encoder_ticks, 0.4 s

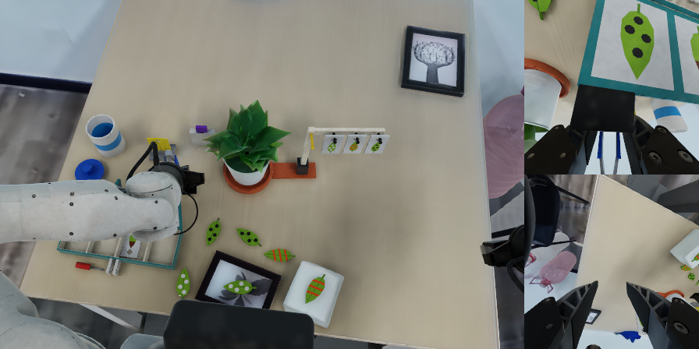R joints -63 35 43 -121 -88 -39 -19, 310 -400 217, 32 12 -94, -34 94 1, 43. L joints 1 -30 33 -122 61 10 -62, 437 223 96, 62 14 -77, -21 98 0, 24. Camera 20 -25 988, 43 6 -90, 13 -99 0
1327,2447,2541,666,1050,1600,1833,43,2057,1706,2418,663,2739,2160,1346,24

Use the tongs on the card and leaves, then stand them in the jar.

1327,2447,2541,666,1050,1600,1833,42,2030,1725,2407,639,2720,2135,1330,23
